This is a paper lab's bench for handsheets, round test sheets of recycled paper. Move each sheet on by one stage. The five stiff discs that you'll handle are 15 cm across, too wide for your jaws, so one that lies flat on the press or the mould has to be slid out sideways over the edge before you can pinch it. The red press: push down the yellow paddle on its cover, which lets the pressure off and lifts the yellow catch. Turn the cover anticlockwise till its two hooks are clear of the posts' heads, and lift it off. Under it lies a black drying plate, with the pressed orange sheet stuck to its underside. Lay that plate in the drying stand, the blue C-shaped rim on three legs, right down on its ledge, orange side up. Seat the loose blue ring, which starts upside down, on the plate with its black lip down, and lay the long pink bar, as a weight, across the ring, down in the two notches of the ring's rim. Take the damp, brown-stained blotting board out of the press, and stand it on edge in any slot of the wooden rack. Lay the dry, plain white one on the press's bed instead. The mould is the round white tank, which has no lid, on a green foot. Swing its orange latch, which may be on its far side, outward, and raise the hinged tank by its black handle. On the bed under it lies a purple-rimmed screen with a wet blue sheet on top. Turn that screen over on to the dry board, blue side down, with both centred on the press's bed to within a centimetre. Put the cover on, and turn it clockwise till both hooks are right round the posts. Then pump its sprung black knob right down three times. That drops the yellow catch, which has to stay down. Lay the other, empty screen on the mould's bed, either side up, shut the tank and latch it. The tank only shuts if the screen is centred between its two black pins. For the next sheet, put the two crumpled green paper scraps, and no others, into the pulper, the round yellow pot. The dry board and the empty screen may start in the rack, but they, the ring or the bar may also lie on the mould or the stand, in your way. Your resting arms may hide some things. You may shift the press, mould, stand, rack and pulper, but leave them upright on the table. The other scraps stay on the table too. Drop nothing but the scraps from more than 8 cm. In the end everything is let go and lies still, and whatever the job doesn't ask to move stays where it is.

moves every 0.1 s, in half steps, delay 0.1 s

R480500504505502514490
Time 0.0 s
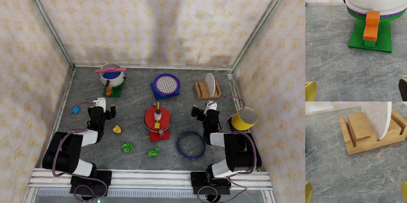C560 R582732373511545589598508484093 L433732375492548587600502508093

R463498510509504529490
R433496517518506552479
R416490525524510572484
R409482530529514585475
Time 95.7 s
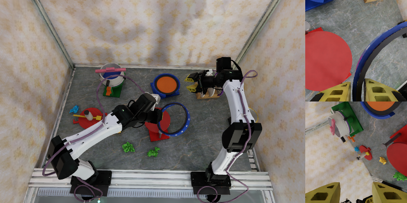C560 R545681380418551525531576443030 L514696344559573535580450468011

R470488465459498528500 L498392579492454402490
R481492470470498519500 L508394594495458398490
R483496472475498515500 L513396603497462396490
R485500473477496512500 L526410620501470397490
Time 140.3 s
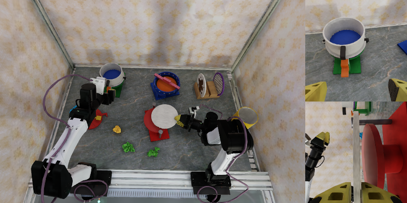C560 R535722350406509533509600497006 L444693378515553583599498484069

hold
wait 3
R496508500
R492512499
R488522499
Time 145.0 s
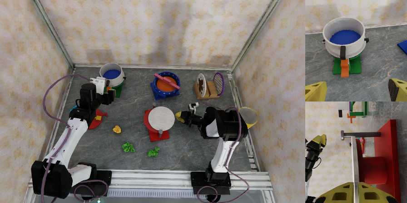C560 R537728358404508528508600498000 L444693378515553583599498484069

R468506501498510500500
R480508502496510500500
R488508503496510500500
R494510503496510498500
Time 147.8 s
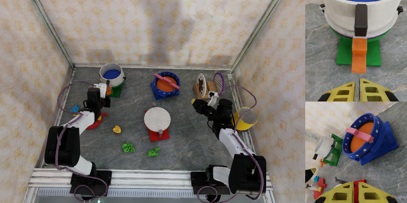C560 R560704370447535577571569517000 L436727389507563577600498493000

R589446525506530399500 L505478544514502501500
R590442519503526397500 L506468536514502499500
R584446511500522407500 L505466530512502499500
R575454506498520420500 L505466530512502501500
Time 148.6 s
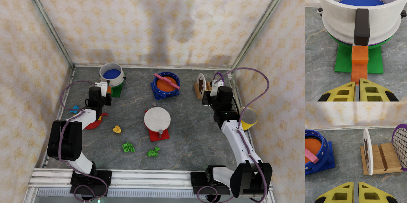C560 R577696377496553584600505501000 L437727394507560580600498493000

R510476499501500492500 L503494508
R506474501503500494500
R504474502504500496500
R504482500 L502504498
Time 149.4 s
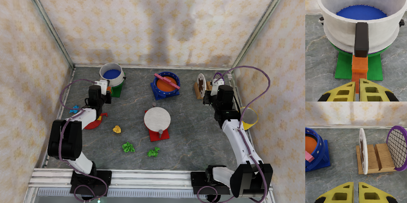C560 R578694377499555584600500501000 L437725396507558581600498492000

R500492500
R500492500
R500492500
R500494500
R498494500 L500502496
R500494500 L500502496
R498496500
hold
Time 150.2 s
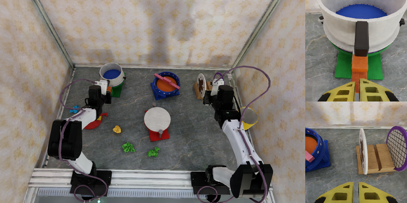C560 R578694377499554584600500501000 L437725396507559581600498492000

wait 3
L504506498502502500500
L508512495
L506538483494502503500
L501566472486502501500
L500578464482502502500
L502580458482502502500
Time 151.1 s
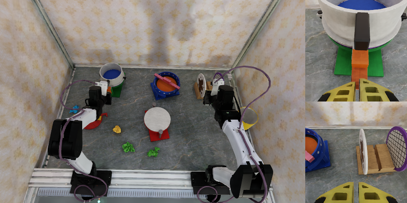C560 R578693377499554584600500501000 L437728394507561579600498493000

L500562466490502501500
L501548474
L503534486500502500500
L503524492504502500500
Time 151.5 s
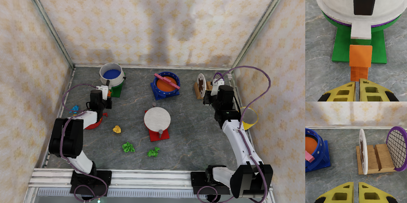C560 R578693377499554584600500501000 L436735391507565576600498493000

L503520494
L503518492
L501490492510502501500
L499464490516502500500
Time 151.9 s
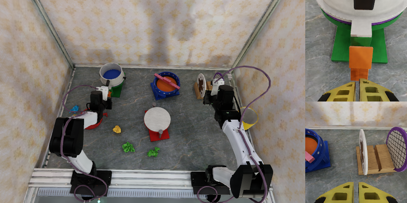C560 R578693377499554584600500501000 L436736391507564577600498493000

L498452476514502501500
L498438466514502501500
L497428452512502501500
L495440434
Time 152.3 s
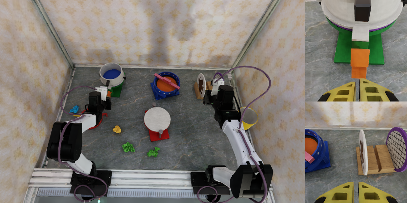C560 R578693377499554584600500501000 L436729389507559581600498493000

L496472442
L498498458494502501500
L499520472492502501500
L500526476492502501500
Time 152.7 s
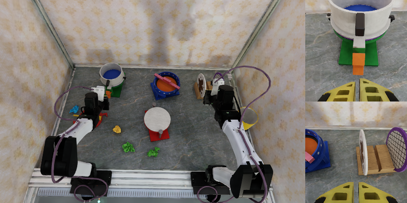C560 R578693377499554584600500501000 L436721384507556583600498492000

L502520480494502501500
L502516482
L503508486
L501500492
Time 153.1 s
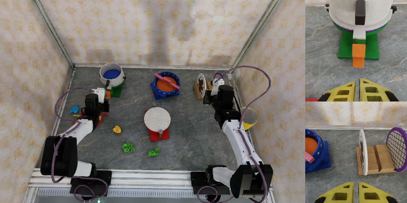C560 R578693377499554584600500501000 L436724382507559581600498493000

L502492498
L502492500
L502496500
hold
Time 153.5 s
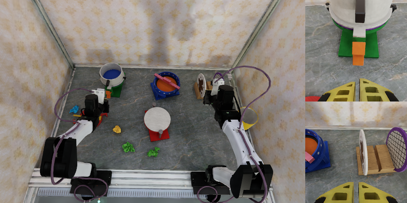C560 R578693377499554584600500501000 L436724381507558581600498493000

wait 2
L503490512506502499514
L502482520512502499512
L502466538524502498530
L504452554534504496521
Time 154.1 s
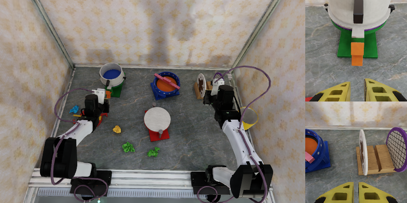C560 R578693377499554584600500501000 L436723381508557582600498491017

L505446566540504498519
L503448570542506498509
L502458554534504498505
L498464540526502497500
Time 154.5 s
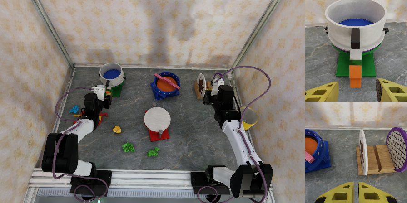C560 R578693377499554584600500501000 L437717388511544589599498488040

L499472526518500498500
L496484521510500499500
L496494517506498499500
L496498517
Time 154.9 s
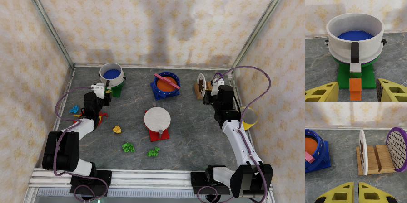C560 R578693377499554584600500501000 L438714391513537592599498487040

L495496515
L495494511
L497488508
L499486508
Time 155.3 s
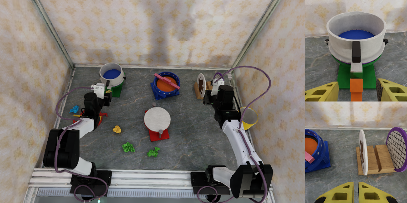C560 R578693377499554584600500501000 L437715391512537592599498487040

L499490506
L500496504
hold
hold
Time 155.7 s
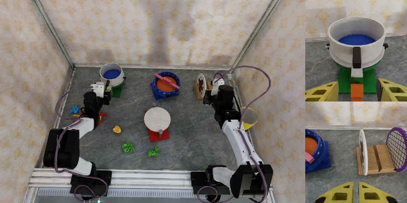C560 R578693377499554584600500501000 L437713392512535593599499487040

hold
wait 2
L501506508
L502508518
L504514534
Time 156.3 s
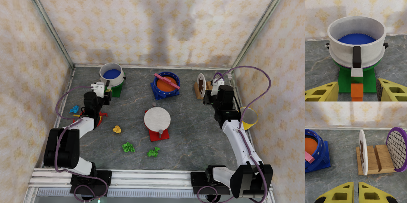C560 R578693377499554584600500501000 L437714393512536593599499487040

L507514544
L507512546
L506508542
L505502534
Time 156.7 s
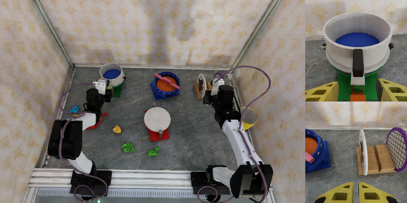C560 R578693377499554584600500501000 L438718400512537592599498487040

L505500528
L504498516
L503498508
L502498502
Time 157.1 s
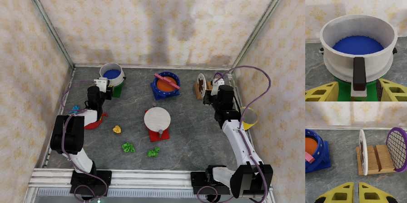C560 R578693377499554584600500501000 L438718404512536592599499487040

L502496502
hold
hold
hold
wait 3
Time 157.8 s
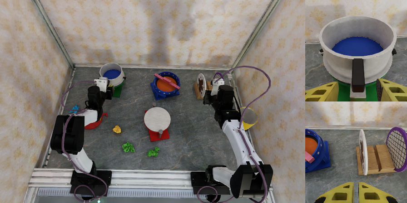C560 R578693377499554584600500501000 L438718404512536593599499488040

hold
L500502500500502500469
L502502500500502500469
L502494502500502500484
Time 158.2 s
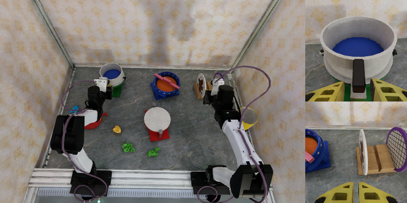C560 R578693377499554584600500501000 L438718404512536593599499488020

L500488502
L501470506
L501454512
L502430520500500500506
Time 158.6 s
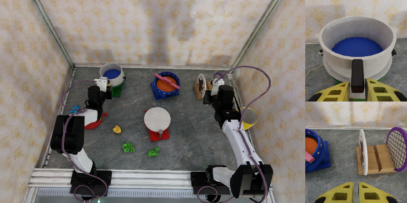C560 R578693377499554584600500501000 L438717404512537592599499488014

L503410526
L505392532508500499500
L506378538512500499500
L507368544516502498500
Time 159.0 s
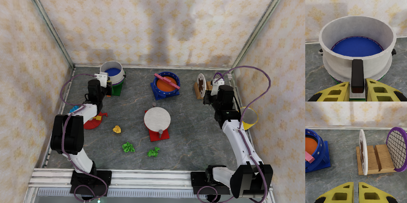C560 R578693377499554584600500501000 L439714408512543589599498488014

L508358554522502498500
L508356561524502498500
L509370563522502498500
L509392565518502498500
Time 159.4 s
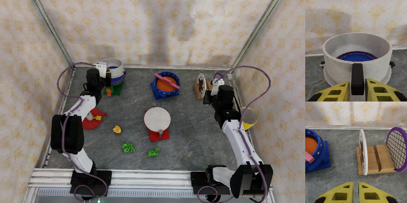C560 R578693377499554584600500501000 L440701415512542590599498488014

L509408565514502499500
L509420567512502499500
L509430569510502499500
L509442569508500499500
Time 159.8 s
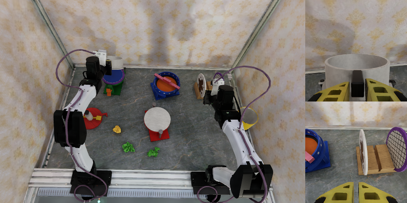C560 R578693377499554584600500501000 L441689426512538592599498488014

L509452571
L509462571
L509470571
L509480571
